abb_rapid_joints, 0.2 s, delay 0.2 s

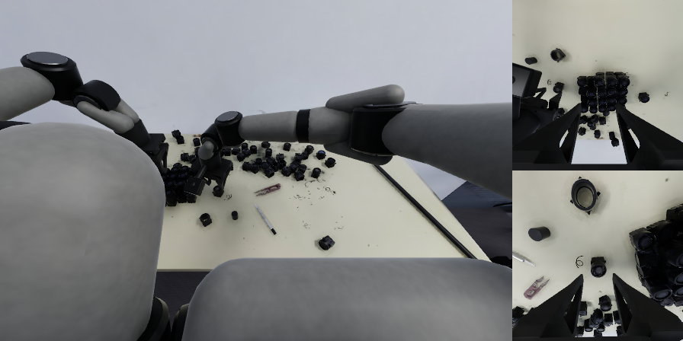R joints -67 -7 -78 -73 -21 1 -76, 439 192 59, 0 1 -100, 33 95 1, 46. L joints -39 84 -26 -108 -21 -80 -73, 397 332 170, 0 0 -100, 0 100 0, 54. Torso joints 520. Base. Camera 64 62 510, 69 0 -72, 0 -100 0
T_ROB_R: MoveAbsJ [-67.1,-6.6,-77.5,-72.6,-20.8,0.8,-76.2], vmax, fine, tool0;
T_ROB_R: g_MoveTo 45.6;
T_ROB_L: MoveAbsJ [-38.9,84.4,-25.7,-107.9,-20.8,-79.8,-72.6], vmax, fine, tool0;
T_ROB_L: g_MoveTo 54.0;
Set_torso [520.0];
Set_base [0.0,0.0,0.0];

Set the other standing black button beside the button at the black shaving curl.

T_ROB_R: MoveAbsJ [-70.9,2.2,-76.7,-79.1,-18.4,0.3,-76.7], vmax, fine, tool0;
T_ROB_R: g_MoveTo 50.5;
T_ROB_L: g_MoveTo 54.7;
